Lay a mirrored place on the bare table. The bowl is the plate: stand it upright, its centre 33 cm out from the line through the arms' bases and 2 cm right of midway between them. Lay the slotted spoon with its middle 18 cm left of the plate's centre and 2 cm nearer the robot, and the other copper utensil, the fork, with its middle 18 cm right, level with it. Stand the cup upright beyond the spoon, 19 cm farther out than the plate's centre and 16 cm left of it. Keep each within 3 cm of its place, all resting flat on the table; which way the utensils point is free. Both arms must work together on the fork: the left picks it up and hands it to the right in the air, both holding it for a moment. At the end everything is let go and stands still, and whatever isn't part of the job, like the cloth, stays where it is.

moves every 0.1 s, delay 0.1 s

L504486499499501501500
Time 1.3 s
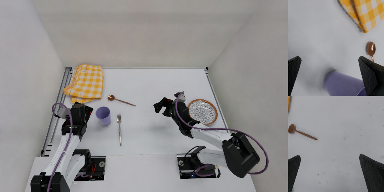C555 R532706375465535587585552513096 L418706363459558570545446571096

L508471499497503502500
L515450499495506505500
L520431501494507508500
L523438497491508511500
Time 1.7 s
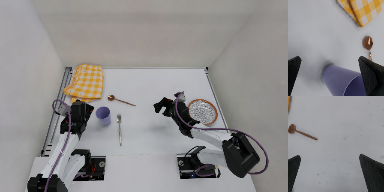C555 R532706375465535587585552513096 L422698363463560571549448570096

L523456490486508514500
L523481484483508518500
L524493483483509520500
L524504485486509522500
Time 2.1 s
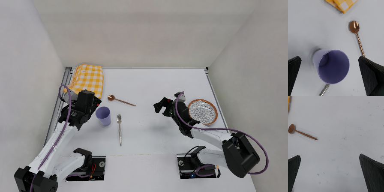C555 R532706375465535587585552513096 L435684363468564570565460565096

L520508489489508521500
L509505493494504517500
L505502497497502514500
L505498500500502512500
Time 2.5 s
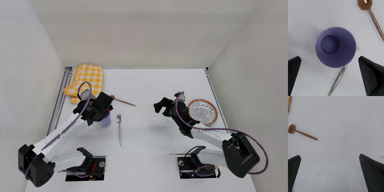C555 R532706375465535587585552513096 L446691360467570564579483559096

L507497502501503511500
L507496503501503510500
L504495503502501509500
L502493504503500508500
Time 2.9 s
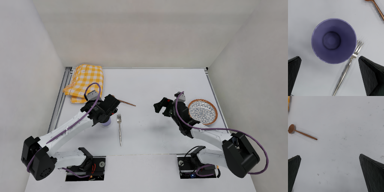C555 R532706375465535587585552513096 L450695359466570563583491555096

L502493504503500508500
L501493504503501507500
L500492505503500507500
L501492505504501506500
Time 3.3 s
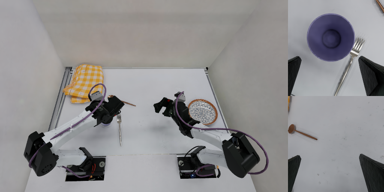C555 R532706375465535587585552513096 L453696358465569563585495553096

L501493505503501507500
L500491505504500506500
L498490505504499505500
L496489506504498504500
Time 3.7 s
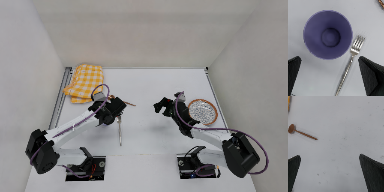C555 R532706375465535587585552513096 L454698358464569563586498551096

L495488506504498504500
L495488506504498504500
L495488505504498504500
L496490505504498503500
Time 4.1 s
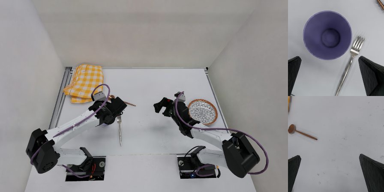C555 R532706375465535587585552513096 L454697358464568563586499551096

L496494503503499503500
L497498501
hold
hold
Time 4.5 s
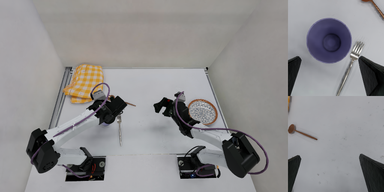C555 R532706375465535587585552513096 L453695360461565565585499552096

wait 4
L500509500
L499517500
L498529501
L497540502
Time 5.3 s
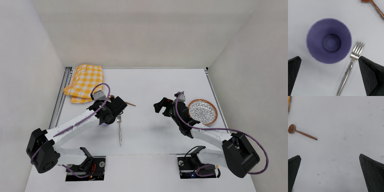C555 R532706375465535587585552513096 L453696359461565565585500552096

L497540506
L498537509
L498530514501500497500
L497527515501501497500
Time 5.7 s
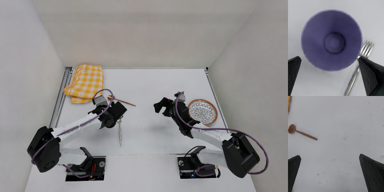C555 R532706375465535587585552513096 L451707359459565564585502552096

L497523516501501497500
L497521515500502496500
L500518512500502496500
L502515510500503496500
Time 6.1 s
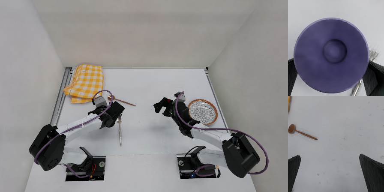C555 R532706375465535587585552513096 L448712363458564565584502553096

L504512505499503496500
L503510503498502497500
L502509501498502497460
L502509500498502497460
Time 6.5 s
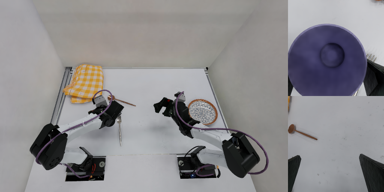C555 R532706375465535587585552513096 L448714365459563566585501553091

L502508500498502497470
L502508499498501497474
L501507498498501497474
L502507497498501497474
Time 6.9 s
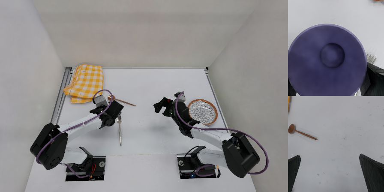C555 R532706375465535587585552513096 L449714366460563566586501552083

L501499497498500497490
L502490497498500498490
L502484497498500498490
L502478497
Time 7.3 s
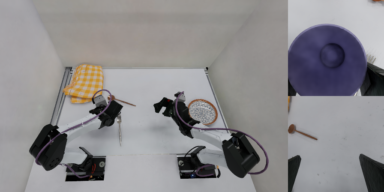C555 R532706375465535587585552513096 L448714366461564566586500552083

L502476498
L501474501
L501478502
L500481503
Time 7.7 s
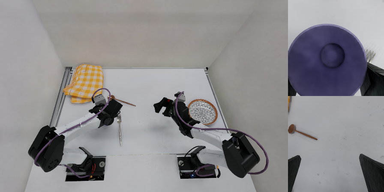C555 R532706375465535587585552513096 L449711365462567564586501550083

L501483503
L501483504503499499490
L502483505503499499490
L502483506504499499490
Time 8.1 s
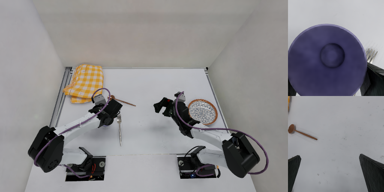C555 R532706375465535587585552513096 L449711364462567563586502550083

L502484506504499499490
L500490503
L498496500
L497499500
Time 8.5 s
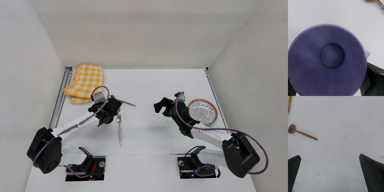C555 R532706375465535587585552513096 L450707365463566565586498550083

L498500500
L498499501
L498499501
hold
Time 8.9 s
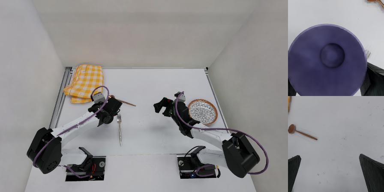C555 R532706375465535587585552513096 L449707365463566565586499551083

hold
hold
hold
hold
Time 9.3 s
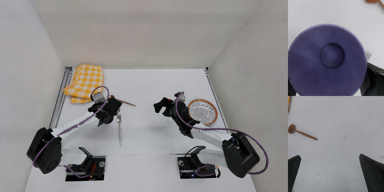C555 R532706375465535587585552513096 L449707365462566565586499551083

hold
L504498509500504500490
L507495517500508500490
L511491530500513500490
L517488540500518499490
L524487546499523498490
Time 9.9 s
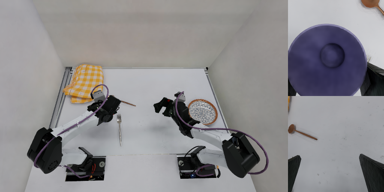C555 R532706375465535587585552513096 L448705369462564567588501548083

L528487548499526497490
L530488549499528497490
L530489549500529496490
L531490550500530496490
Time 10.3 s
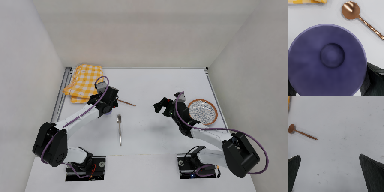C555 R532706375465535587585552513096 L451702381474566571594502533083

L532490550501531496490
L533491551502531496490
L534492551502531496490
L533494551503531496490
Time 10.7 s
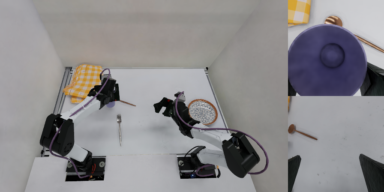C555 R532706375465535587585552513096 L455701393489568573599503512083

L533495551503531495490
L532498550503531495490
L532500550504531495490
L533502549504531495490
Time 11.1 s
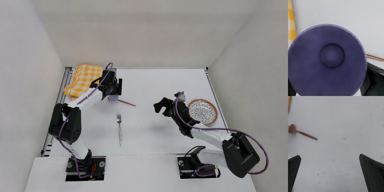C555 R532706375465535587585552513096 L460702406505569572600502491083

L533503548504531495490
L532504546505530495490
L530505544505529494490
L526511532505525494490
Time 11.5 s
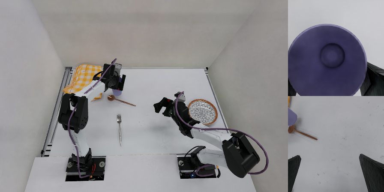C555 R532706375465535587585552513096 L464706419520570568595501470083

L522515524504520494490
L519516514504516495490
L517513511505512495490
L515506510506510494490
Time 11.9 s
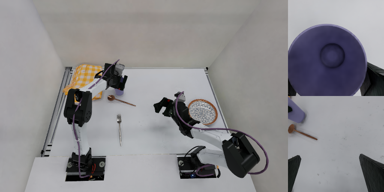C555 R532706375465535587585552513096 L466713423529571564591500459083

L514506507505508494490
L513507504504508495490
L511508502502508495490
L511508500501508495490
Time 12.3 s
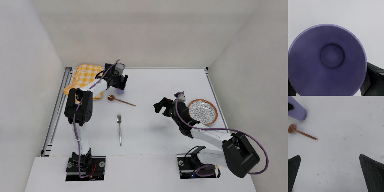C555 R532706375465535587585552513096 L467713426530568567591501458083

L511508500501507495490
L510507500501507496490
L510506500501507496490
L509506499501506496515
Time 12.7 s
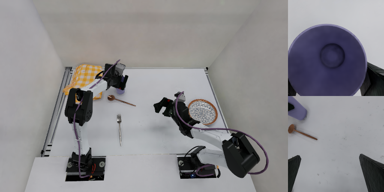C555 R532706375465535587585552513096 L468713426532567567590501456083

L507505498500505496515
L505505498500504497514
L504503498
L501501499
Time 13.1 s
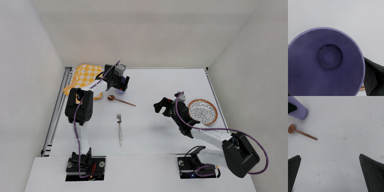C555 R532706375465535587585552513096 L470715426537565566588498452096

hold
hold
L496496494
L492491489
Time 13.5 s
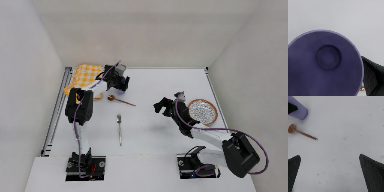C555 R532706375465535587585552513096 L470715425539565565587498451096

L490486484
L489475482
L489464481503499500500
L488460479503500500500
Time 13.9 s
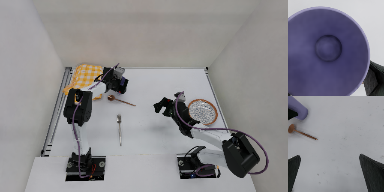C555 R532706375465535587585552513096 L467717421537567564588497452096

L488465471500499501460
L486472462497497502460
L491484453492493504467
L495493450489489505495
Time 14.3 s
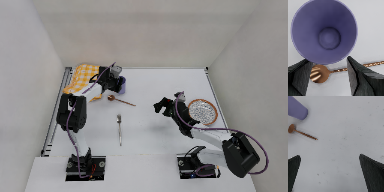C555 R532706375465535587585552513096 L464708414537566565588498452057

L500501449486485507500
L503507447484483507500
L502510445483481507500
L498509445483479507500
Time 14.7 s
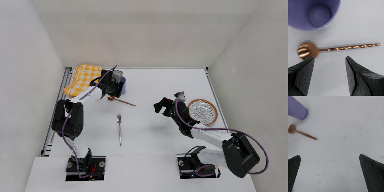C555 R532706375465535587585552513096 L467708402529574560592497460053

L495508446483478507500
L495506446483478507500
L495507445482478507500
L494508443482478507500
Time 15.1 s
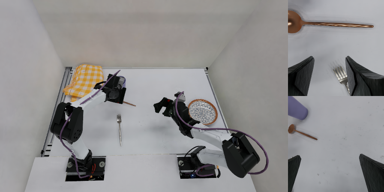C555 R532706375465535587585552513096 L470712389518584551596495474053

L494508442482478506500
L494508442482478506500
L494507442482478506500
L494507446484479505500
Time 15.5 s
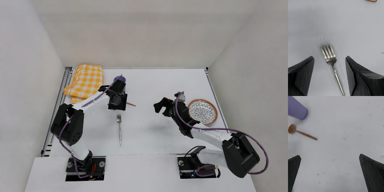C555 R532706375465535587585552513096 L472715376510592538599494490053

L491504457487483505500
L490504462489485505500
L491502468491487505500
L493504469492489505500
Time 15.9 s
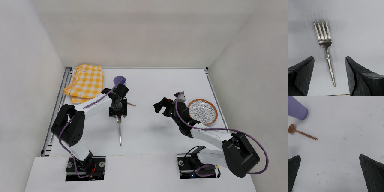C555 R532706375465535587585552513096 L473719367505596527600494505053

L494502472493491504500
L493503477495493504500
L493503482496494504500
L494503484497496504500
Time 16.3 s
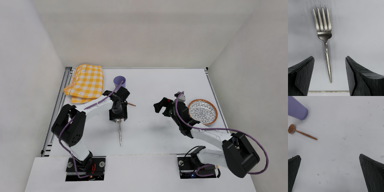C555 R532706375465535587585552513096 L473722362502598522599495512053

L495503487497497503500
L496502488498497503500
L496503491499498503500
L496504492499498503500
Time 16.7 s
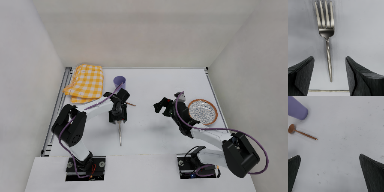C555 R532706375465535587585552513096 L473724360501598520599496514053

L497503494499498502500
L497501494499498503500
L497500494499498503500
L496500494499499503500
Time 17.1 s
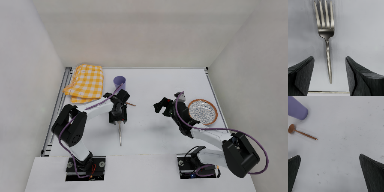C555 R532706375465535587585552513096 L473724359502598520599495514053

L496499494499499503500
L496500493499499503500
L496499493499499503500
L495499494499499503500
L494499496499499503500
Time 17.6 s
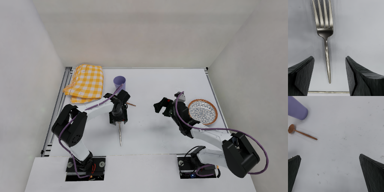C555 R532706375465535587585552513096 L473725359502598520599495514053

L494498498
L495498499
L497498500
L499498501
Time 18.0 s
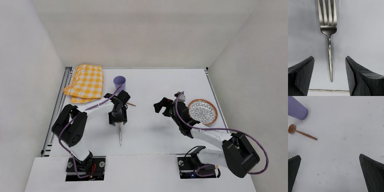C555 R532706375465535587585552513096 L472725358499598518599498515053

L500498502
L501498502
L501498502
L501499501
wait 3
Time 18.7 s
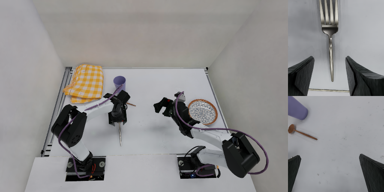C555 R532706375465535587585552513096 L472725358499598519599498515053

hold
L501508500
L501516499
L501522498500499500500
L501526499
L503523502
L503521503
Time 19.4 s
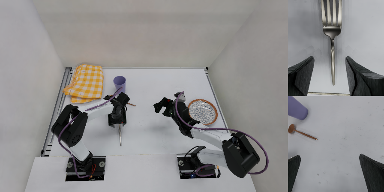C555 R532706375465535587585552513096 L471729356499598518599498516053

L504515504
L503511503
L503509502
L502509501
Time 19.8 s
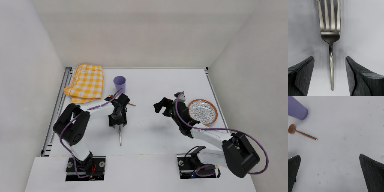C555 R532706375465535587585552513096 L471731357499598519599498516053

L501509500500500500460
L501509500499500500460
L500508499499500501460
L501504500500500500486
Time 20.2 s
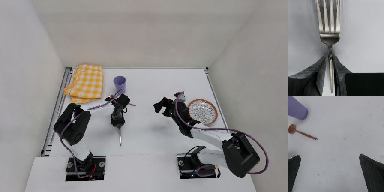C555 R532706375465535587585552513096 L472732357499598519599497516012

L500502500500500500492
L499502500500500501495
L499502500500500501495
L499502500500500501495
L499493500
L499484500
L499478500
L499472500
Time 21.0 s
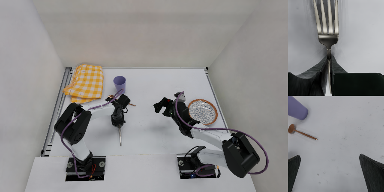C555 R532706375465535587585552513096 L472733357499598519599498516007

L501470502
L504470504
L504474503502500498495
L503477503502500498495
